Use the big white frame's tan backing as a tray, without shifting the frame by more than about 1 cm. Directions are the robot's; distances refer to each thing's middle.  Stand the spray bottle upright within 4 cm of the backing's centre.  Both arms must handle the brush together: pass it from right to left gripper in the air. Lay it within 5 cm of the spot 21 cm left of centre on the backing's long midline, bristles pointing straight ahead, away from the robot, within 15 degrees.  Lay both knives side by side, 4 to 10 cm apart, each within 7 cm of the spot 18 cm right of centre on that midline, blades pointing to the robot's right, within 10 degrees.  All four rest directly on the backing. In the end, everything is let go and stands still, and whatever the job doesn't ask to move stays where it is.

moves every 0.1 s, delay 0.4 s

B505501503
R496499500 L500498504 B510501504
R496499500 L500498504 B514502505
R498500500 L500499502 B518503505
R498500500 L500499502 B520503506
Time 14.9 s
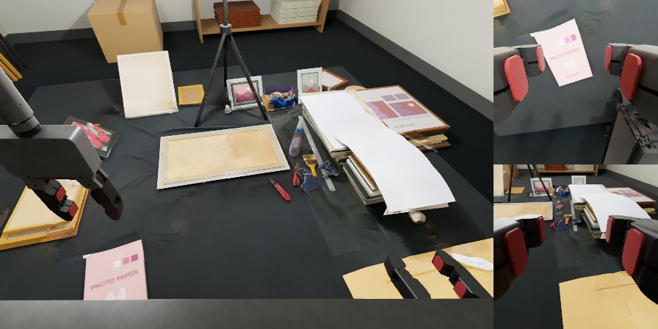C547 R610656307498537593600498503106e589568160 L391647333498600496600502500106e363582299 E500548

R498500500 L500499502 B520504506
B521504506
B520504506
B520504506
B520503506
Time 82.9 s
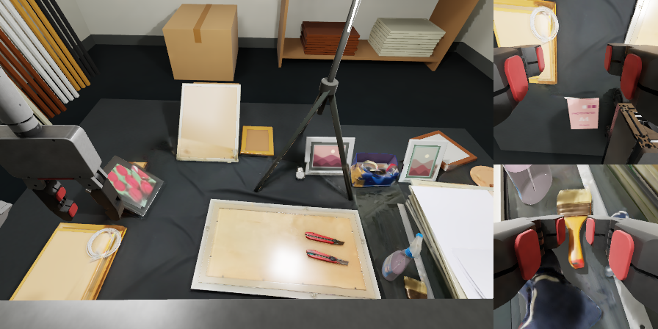C549 R653734292526571565593500464025e651598192 L393646335498600496600502498106e365581301 E500548

R500500500500500500514
hold
hold
R500500500500500500518
hold
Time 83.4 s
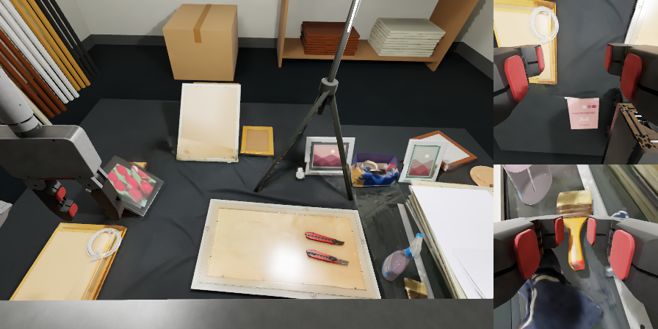C549 R653734292526571565593500463045e651598192 L393646335498600496600502498106e365581301 E500548

R500500500500500500505
R500500500500500500511
hold
R500500500500500500506
R500500500500500500509
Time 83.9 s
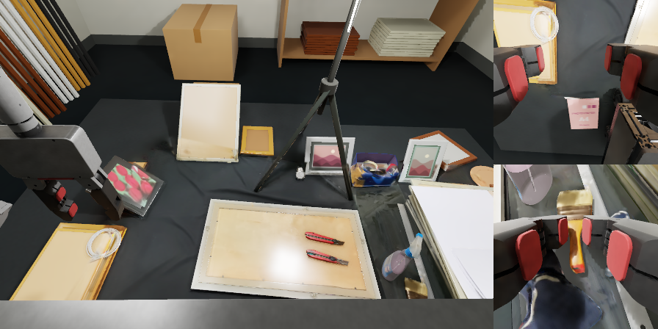C549 R653734292526571565593500463048e651598192 L393646335498600496600502498106e365581301 E500548

hold
R500500500500500500507
R500500500500500500512
hold
R500499500500500500508
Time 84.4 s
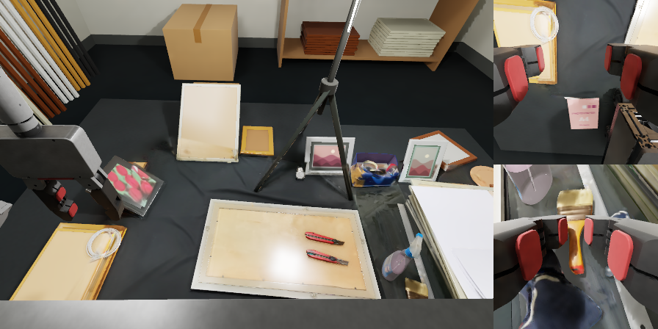C549 R653734292526571565593500463032e651598192 L393646335498600496600502498106e365581301 E500548

R500499500500500500514
hold
R500500500500500500508
R500500500500500500511
hold
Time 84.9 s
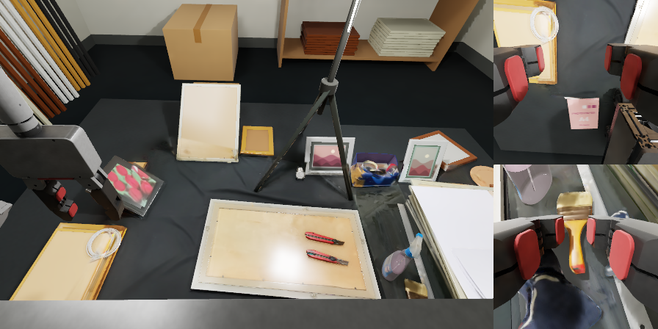C549 R653734292526571565593500463040e651598192 L393646335498600496600502498106e365581301 E500548

R500500500500500500508
R500500500500500500506
hold
R500500500500500500509
R500500500500500500513
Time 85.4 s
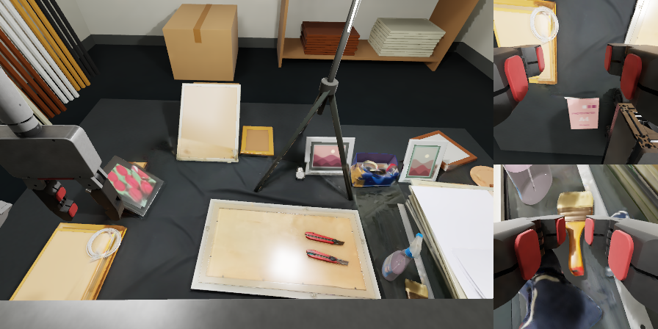C549 R653734292526571565593500463044e651598192 L393646335498600496600502498106e365581301 E500548

hold
R500500500500500500511
R500500500500500500507
hold
R500500499500500500511
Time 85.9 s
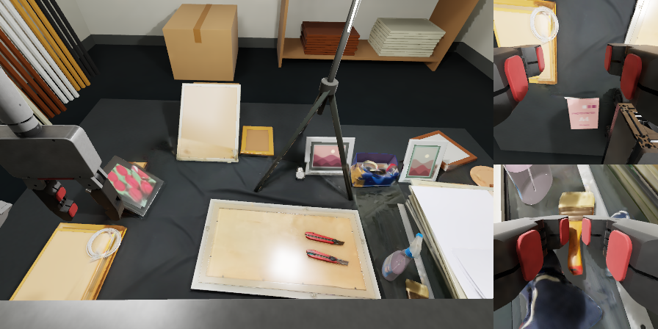C549 R653734292526571565593500463037e651598192 L393646335498600496600502498106e365581301 E500548

R499500500500500501507
hold
R501501501500500500495
R501502502500500500495
R501502502500500500495
